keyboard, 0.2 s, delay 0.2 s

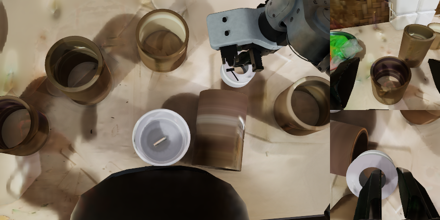R 118 609 194, -32 94 -12, -9 10 99, 16. L -279 529 30, 28 25 93, 96 -2 -28, 82. Camera 710, 0 99 17, 100 0 0

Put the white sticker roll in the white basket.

R> a17 r16 s16 q6 j3 x16
